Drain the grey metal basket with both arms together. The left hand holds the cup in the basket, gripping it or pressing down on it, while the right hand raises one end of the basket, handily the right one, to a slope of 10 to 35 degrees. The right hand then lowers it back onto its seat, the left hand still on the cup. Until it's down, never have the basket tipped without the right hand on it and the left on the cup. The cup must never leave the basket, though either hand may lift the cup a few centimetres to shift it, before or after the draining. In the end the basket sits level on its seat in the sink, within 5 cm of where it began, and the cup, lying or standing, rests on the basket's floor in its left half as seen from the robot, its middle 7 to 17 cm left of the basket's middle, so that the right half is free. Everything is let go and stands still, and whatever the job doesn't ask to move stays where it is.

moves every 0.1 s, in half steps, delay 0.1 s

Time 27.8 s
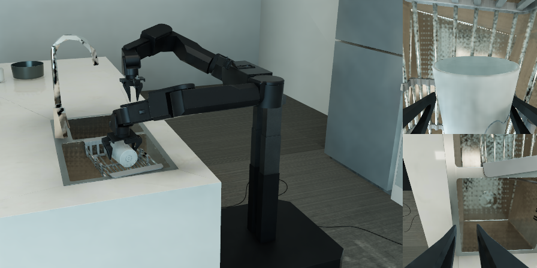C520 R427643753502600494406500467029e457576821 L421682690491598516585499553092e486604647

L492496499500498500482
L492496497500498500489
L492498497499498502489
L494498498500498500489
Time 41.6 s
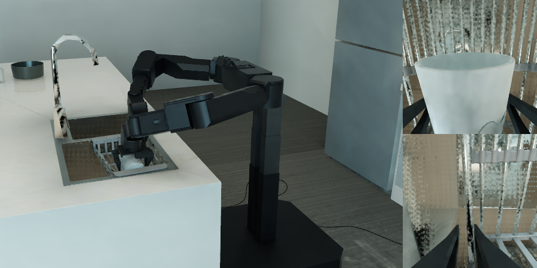C520 R437686721504600494407501463021e441602793 L436684659493598518593499538099e502605625

R494444498 L500444489
R496422501 L502426484
R497406503 L508414477
R499396510494500504500e518450540 L512406472
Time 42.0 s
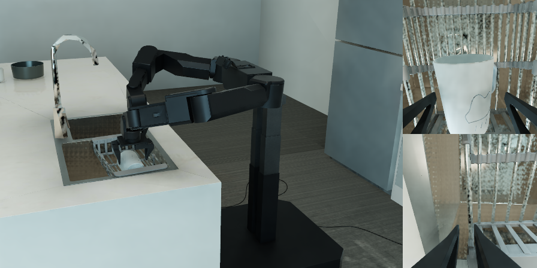C520 R436676722505600495407503463021e442596794 L436673660494598519593499536099e504600625

R505400517494500504500e521450543 L519408477
R518408528 L528416482e541460480
R520410534 L531416483e545460482
R514442520 L520446492
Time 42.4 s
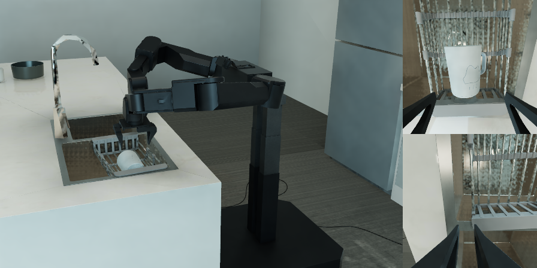C520 R438658726504600495407502464021e446587801 L440657657494598518593499537099e509591623

R505474504e511480512 L505472493
R505494498e503490499 L503496497
R504498499 L504500495
R505492498 L504500495
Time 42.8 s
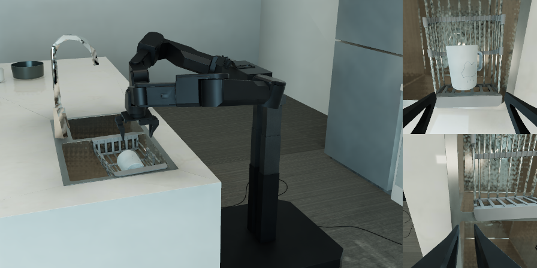C520 R438654729503600493407501464021e448583804 L441651656492598518593501537099e513588622

R505490498 L504500495
R503492497 L502500494
R501496498 L502500494
hold
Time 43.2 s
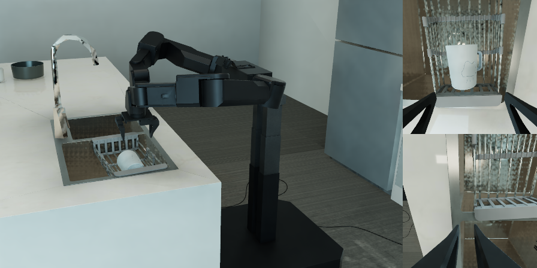C520 R439653728503600493407500464021e448583804 L441651656492598518593501537099e513588622

hold
hold
hold
hold
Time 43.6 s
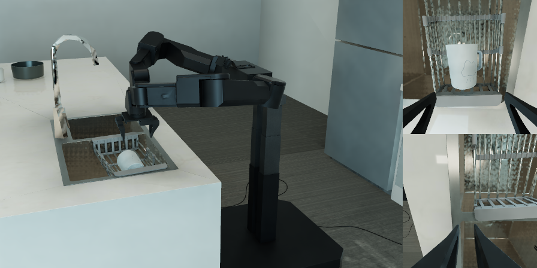C520 R439653728503600493407500463021e448583804 L441651656492598518593501537099e513588622

hold
hold
hold
hold
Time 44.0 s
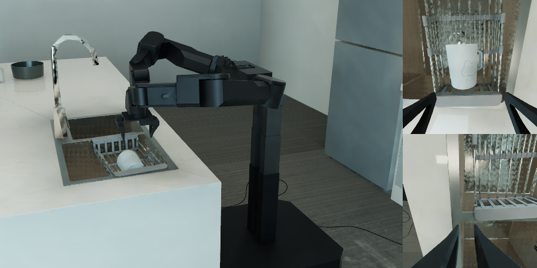C520 R439653728503600493407500463021e448583804 L442651656492598518593500537099e513588622

hold
hold
hold
hold
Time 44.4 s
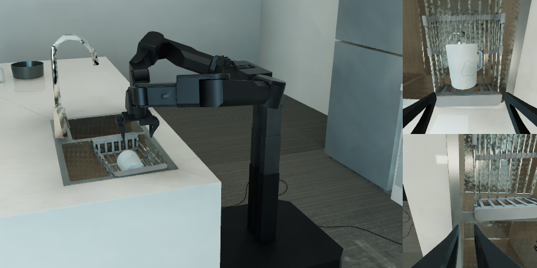C520 R439653728503600493407500463021e448583804 L442651656492598518593500537099e513588622

done
